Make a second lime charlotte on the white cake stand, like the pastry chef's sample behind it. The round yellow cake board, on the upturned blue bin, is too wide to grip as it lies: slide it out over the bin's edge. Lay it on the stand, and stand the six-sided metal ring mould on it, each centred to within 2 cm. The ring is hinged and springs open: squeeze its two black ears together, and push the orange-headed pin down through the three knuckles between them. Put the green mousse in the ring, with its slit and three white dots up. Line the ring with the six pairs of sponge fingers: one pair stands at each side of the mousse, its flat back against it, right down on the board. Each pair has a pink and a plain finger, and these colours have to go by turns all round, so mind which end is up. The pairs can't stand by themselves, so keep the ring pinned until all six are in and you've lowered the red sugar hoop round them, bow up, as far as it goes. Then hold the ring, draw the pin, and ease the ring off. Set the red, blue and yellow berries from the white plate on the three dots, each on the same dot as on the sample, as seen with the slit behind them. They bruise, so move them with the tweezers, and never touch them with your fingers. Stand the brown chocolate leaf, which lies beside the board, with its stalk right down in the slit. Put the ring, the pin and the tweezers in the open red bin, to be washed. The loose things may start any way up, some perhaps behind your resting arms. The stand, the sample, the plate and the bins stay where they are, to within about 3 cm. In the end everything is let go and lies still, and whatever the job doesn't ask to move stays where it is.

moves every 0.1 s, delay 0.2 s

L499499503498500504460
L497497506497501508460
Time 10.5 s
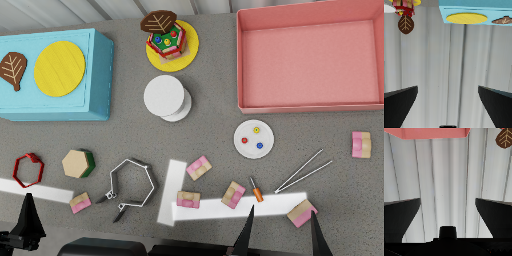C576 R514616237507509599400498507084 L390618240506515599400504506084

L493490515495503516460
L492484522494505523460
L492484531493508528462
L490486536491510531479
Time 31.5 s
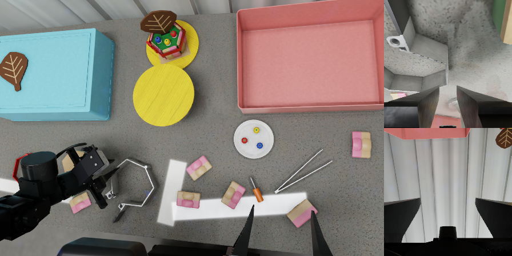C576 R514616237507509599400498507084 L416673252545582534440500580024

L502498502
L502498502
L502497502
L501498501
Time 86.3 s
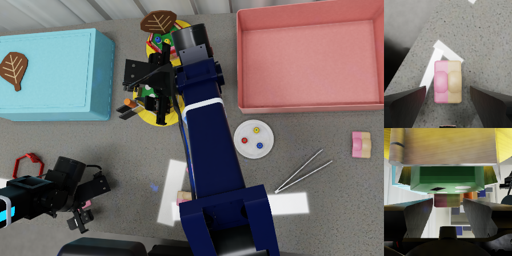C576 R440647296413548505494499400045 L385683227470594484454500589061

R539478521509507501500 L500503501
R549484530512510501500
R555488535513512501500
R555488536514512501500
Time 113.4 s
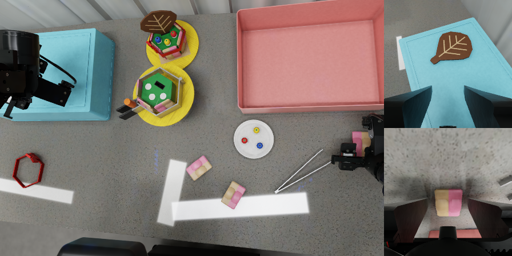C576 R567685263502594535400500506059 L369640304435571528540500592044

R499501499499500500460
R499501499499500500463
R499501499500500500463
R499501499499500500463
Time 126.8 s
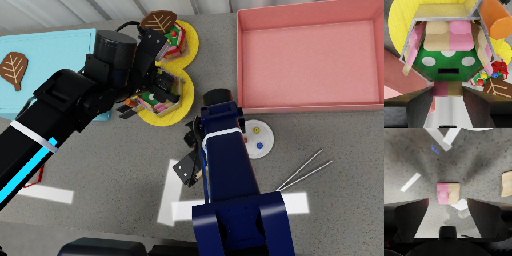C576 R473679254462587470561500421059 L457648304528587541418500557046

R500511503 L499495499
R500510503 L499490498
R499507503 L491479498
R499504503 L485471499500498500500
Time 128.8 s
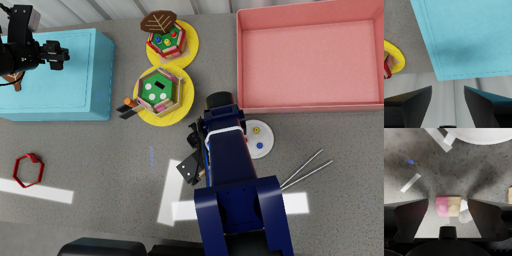C576 R473684255462588471561500421059 L393640320506587548401499515044

R501500500500500500460
R500500500499500500460
R500500500500500500460
R500500499499500500463
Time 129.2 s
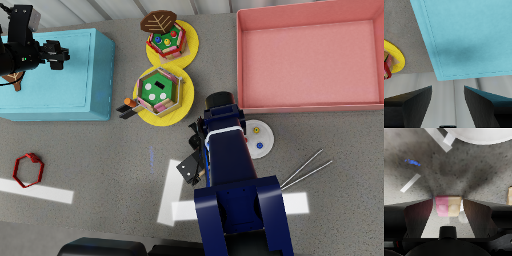C576 R473684255462588471561501421038 L393640320506587549401499515044

R500500499499500500463
R501500499500500500463
hold
hold
hold
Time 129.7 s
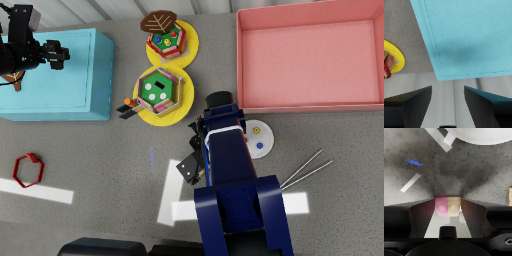C576 R473684255462588471561500421038 L393640320506587549401499515044

hold
R500493500
R500485500
R498466500497510499490
R496451499493519498490
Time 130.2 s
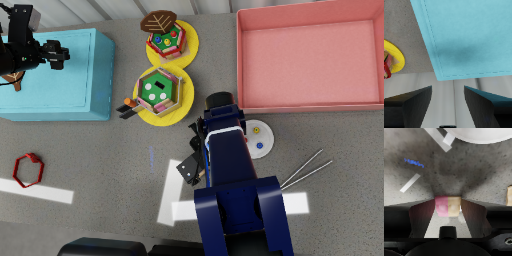C576 R474683254462588471561500421038 L393640320506587548401499515044

R492445499487534497490
R489447499482545497490
R488452501479550498490
R488455504477551498490
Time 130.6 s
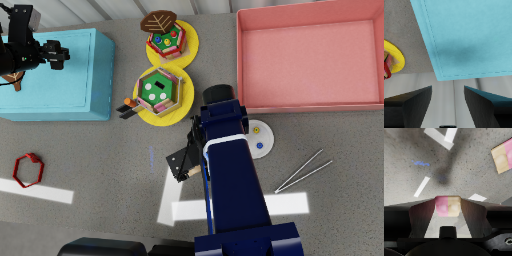C576 R472664255456587475529488405038 L393640320506587548401499515044

R489458507475551499490
R490459509474551500490
R490461512473550501490
R490463514473549502490
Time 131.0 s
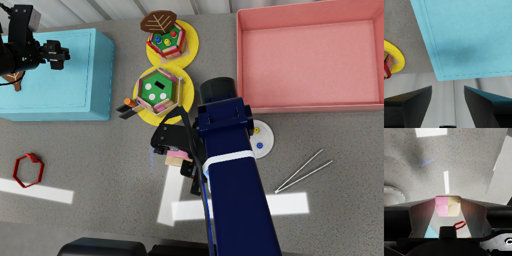C576 R469649256446582482469460414038 L393640320506587548401499515044

R490466517471547504490
R491468520470546505490
R491471522469545505490
R491475523467544505490
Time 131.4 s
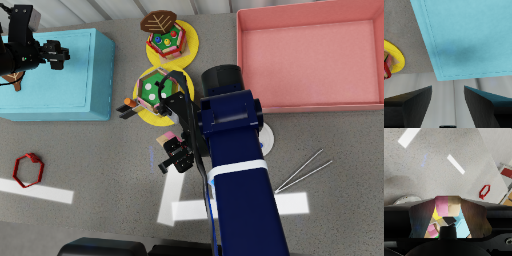C576 R467638261437576487435438456038 L393640320506587548401499515044

R491479525466543507490
R493482527465542508490
R494485531464540508490
R494486533463539509490
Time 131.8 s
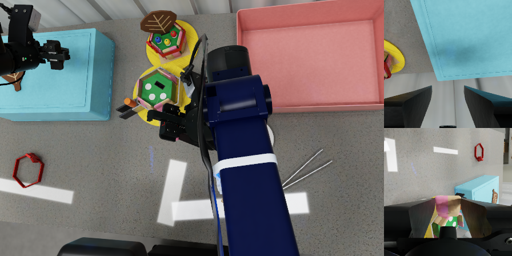C576 R464630269426567495435431532038 L393640320506587548401499515044

R494491534462537510490
R494493535461536511490
R495498538459534511490
R496501540458533512490
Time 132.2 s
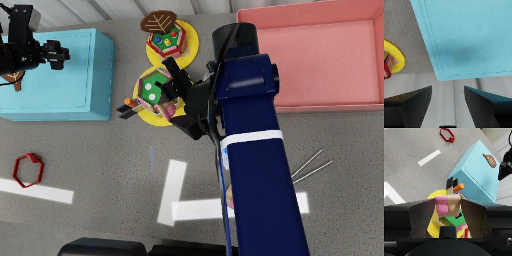C576 R462627280419559500464451579038 L393640320506587548401499515044

R497510532467525510490
R498517525475518508490
R498515515487510504490
R499510508495505502490
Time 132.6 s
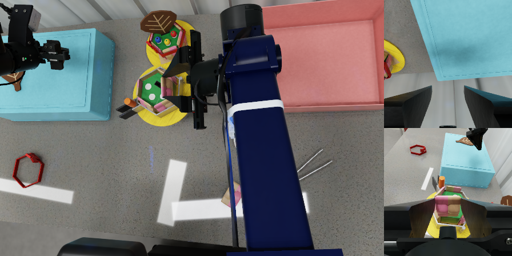C576 R461631293413550505503495600038 L393640320506587548401499515044

R499502505
R500500504
R500499503
R500499503
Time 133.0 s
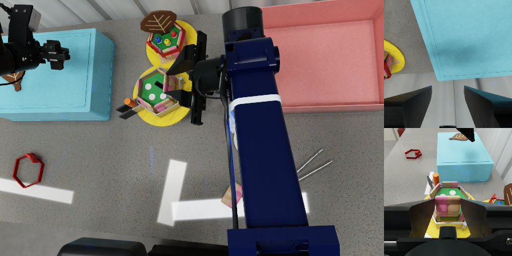C576 R461634294413549506507500600038 L393640320506587548401499515044

R499499503
R499499503
R500499502
hold
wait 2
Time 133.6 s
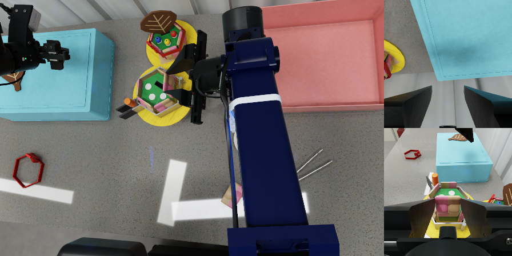C576 R461634295413549506507500600038 L393640320506587548401499515044

hold
R500501500
R500503500
R500504500
R500505500
R500506500
R500506500
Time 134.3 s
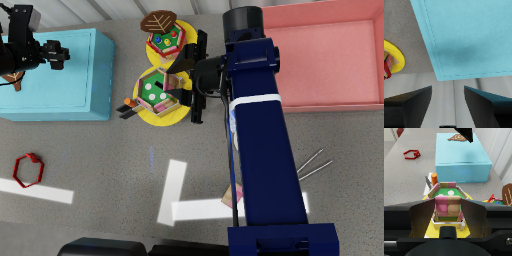C576 R461634295413549507507499600038 L393640320506587548401499515044

R500507499
R500507499
R500508500
R500509500
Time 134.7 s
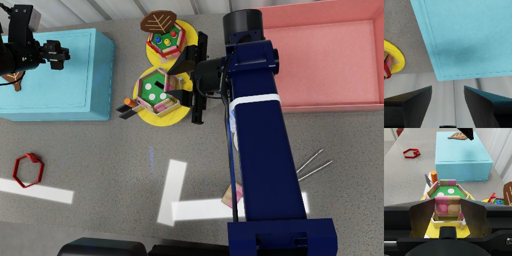C576 R461637295413549507507500600038 L393640320506587548401499515044

R500510500
R499510500
R499511500
R498511499
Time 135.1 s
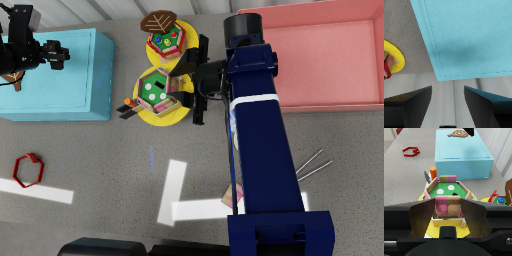C576 R461640295413549507507500600038 L393640320506587548401499515044

R498507499
R499506500
R499507500
R499507499
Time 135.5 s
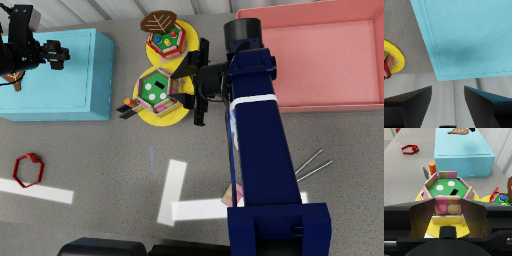C576 R461643295413548507508499600038 L393640320506587548401499515044

R499507499
R499507499
R499506499
R499504499
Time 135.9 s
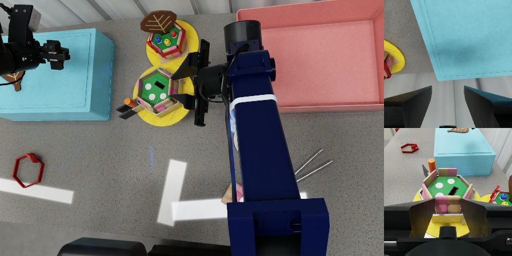C576 R460645295413548507508500600038 L393640320506587548401499515044

R499502499
hold
hold
hold
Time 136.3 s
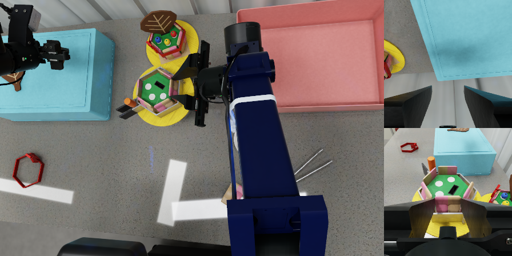C576 R460646295413548507508500600038 L393640320506587548401499515044

hold
R500501500500499500514
R500500500500500500507
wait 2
R501498501
R501498501
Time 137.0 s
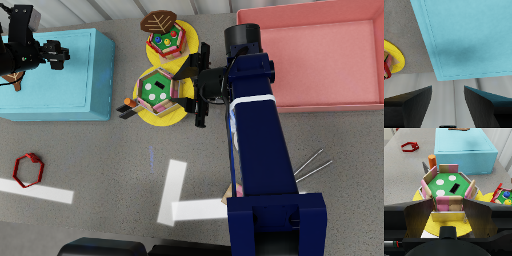C576 R460647295413548506507500600045 L393640320506587548401499515044

R500498501
R502494500
R505490500
R512491485506495491500
R519495471511491483500
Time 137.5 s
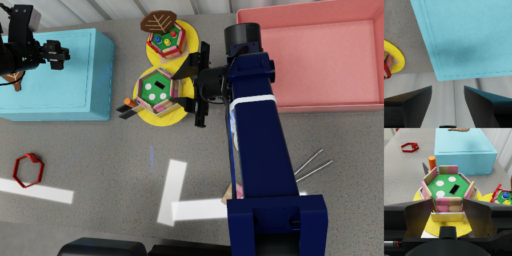C576 R460645295413548507507500600045 L393640320506587548401499515044

R524512453516484472500
R526529443519478466500
R529539439519473464500
R531539442518470465500
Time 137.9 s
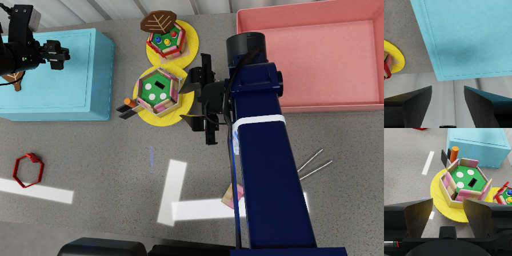C576 R469646278430571503488484598045 L393640320506587548401499515044

R535539446516469467500
R537539448514469468500
R538540449511468469500
R538539451510467470500
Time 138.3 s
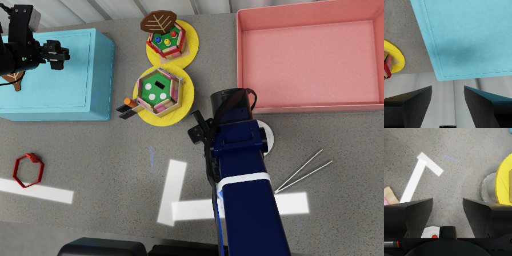C576 R479661254464593497445481581045 L393640320506587548401499515044

R532534463507473476500
R526529475506479482500
R516520490505488489500
R510514496503493493500
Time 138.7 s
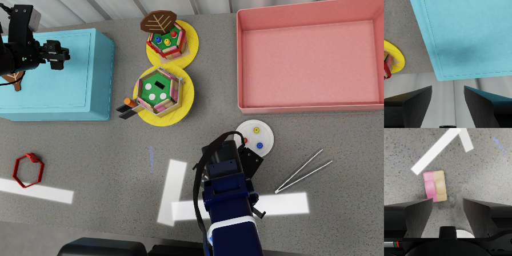C576 R490675237494600498417496556045 L393640320506587548401499515044

R506507501502497496500
R505503500501499497500
R504501500
R504501500
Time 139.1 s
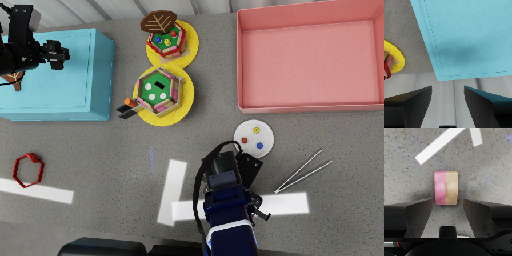C576 R492678236498600499414499552045 L393640320506587548401499515044

R503501500
R504501500
R503501500
R502501499
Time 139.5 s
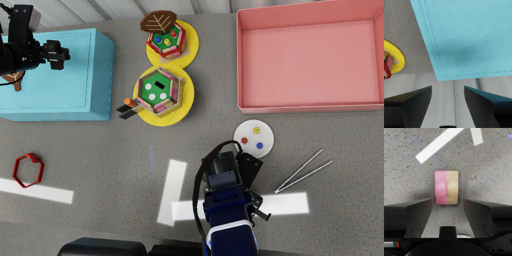C576 R492678236499600500414499551045 L393640320506587548401499515044

hold
hold
hold
hold
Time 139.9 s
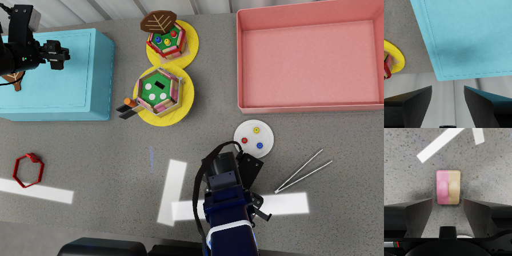C576 R493678236500600500414500551045 L393640320506587548401499515044

R500506500500499500515
R500510500500498500515
R500511501500498500508
R499506502
R499505501
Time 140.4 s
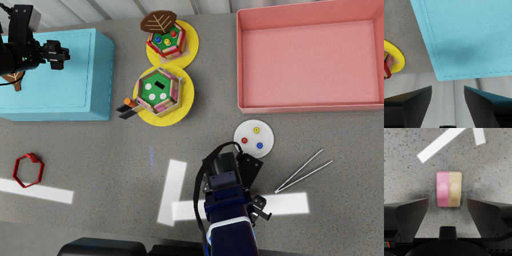C576 R493681236500600499413501550059 L393640320506587548401499515044

R499506501
R500507500
R500507500
R500507501
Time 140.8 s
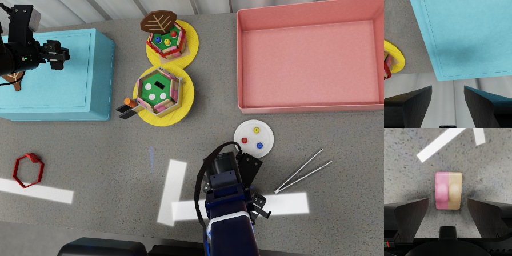C576 R493683236500600500413500549059 L393640320506587548401499515044

R500504501
hold
hold
hold
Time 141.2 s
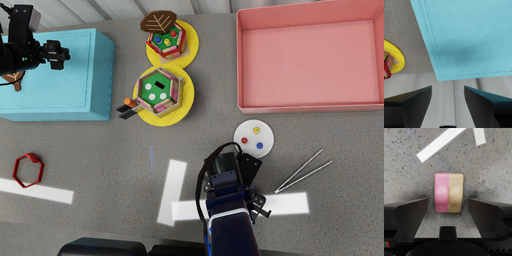C576 R493685236500600500413500549059 L393640320506587548401499515044

R500501500500500500460
R500501500500500500460
R500501499500500500460
R500501499499500500462
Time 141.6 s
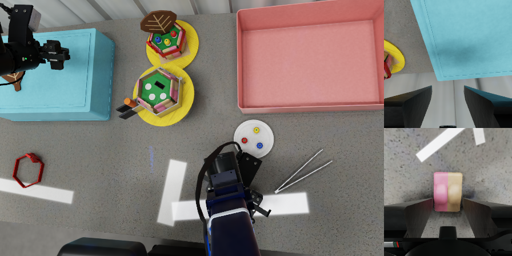C576 R493685237500600500413500549042 L393640320506587548401499515044

R500500499499500500462
R500501499500500500462
R500501499
R500500499
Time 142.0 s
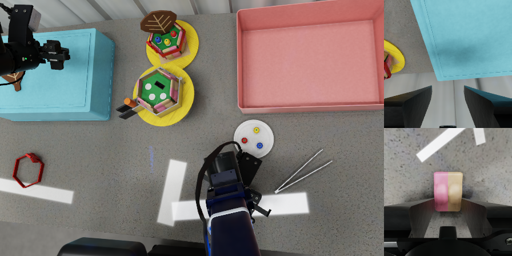C576 R493685237500600500413500549038 L393640320506587548401499515044

hold
hold
hold
R500494499 L508498495500509501482
R500487499 L516496490500517503482
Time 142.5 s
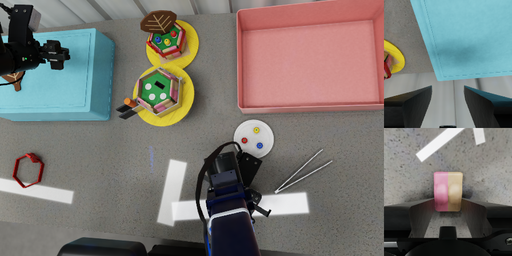C576 R493685237500600500413500549038 L393640320506587548401499515044

R493471506497503505490 L533492480502533504490
R487459513495506509490 L544487473503545505500
R476453524491513518490 L549486470506552505500
R468453528486518524490 L548489467508553505500
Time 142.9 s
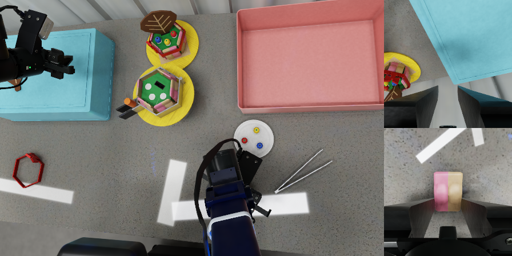C576 R492678239497600499414498551038 L400640315515588545409495541026

R463454532484520527490 L547492465510553504500
R461454530482520528490 L547492463512553503500
R466458525484518525490 L546493462514552501500
R471462521485516522490 L545493461516552499500
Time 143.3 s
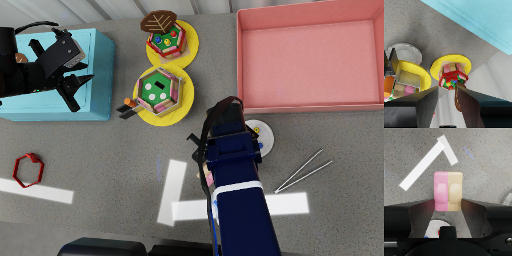C576 R479659256463592490433481571038 L420637301540585534461483590026

R479473513489511516490 L544494460518551497500
R485480508492508511490 L544495458520550495500
R491488502495504506490 L544496457522549492500
R495493500497502503490 L542496456523548491500
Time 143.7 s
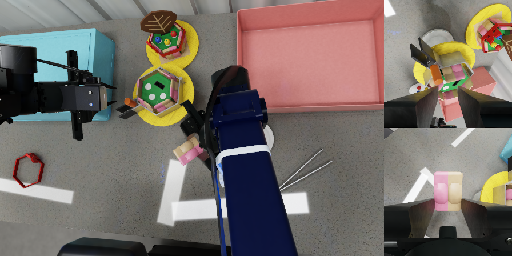C576 R471650263443581486449478583038 L436636286558579518521464591026

R497496498498501502490 L540497456525546489500
R498496498 L539498454526545487500
R498495499 L534499459523539486500
R498495499 L529500464521533486500
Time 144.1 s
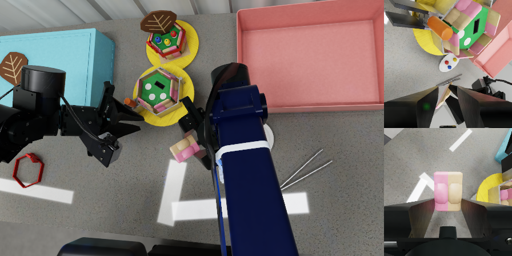C576 R470649263441580486450478584038 L451638270573569500559437551026

R498496499 L520500475515522489500
R499498500 L514500482509515492500
L506498490504507495500
L502499493500503498500
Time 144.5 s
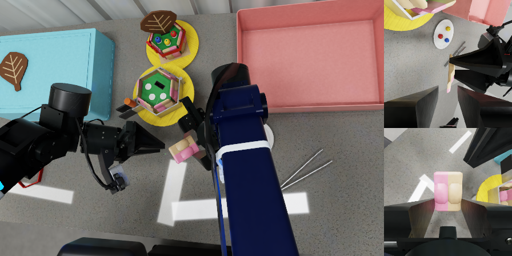C576 R470648263440579485451479585038 L459639261579560490561423519026

L500499495
L500498496
L500498496
L500498496
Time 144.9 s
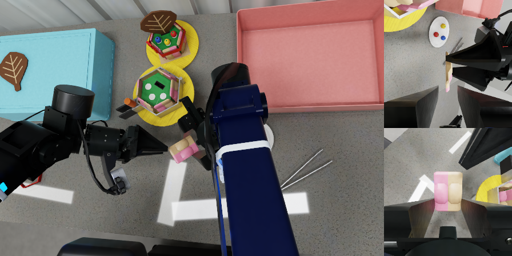C576 R470648263440579485451479585038 L460639260580559489560421513026

L500498496
L500499497
hold
hold
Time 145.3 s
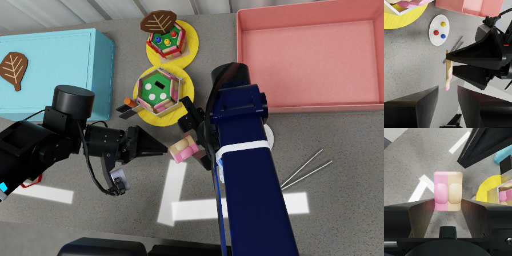C576 R470648263440579485451479585038 L460639260580559488560421514026

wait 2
L504503499
L508506499499499502500
L510507499
L508509501
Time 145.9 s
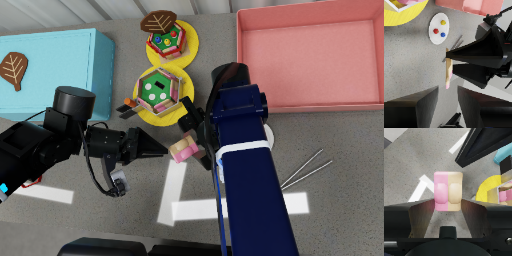C576 R470648263440579485451479585038 L461639258580558487560421515026

L505510502
L505510502
L505509502
L505509502
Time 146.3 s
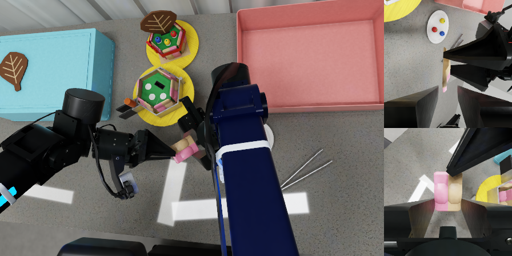C576 R470648263440579485451479585038 L464640258580559487560422515026

L503508502
L501507502
L500505503
L499505502
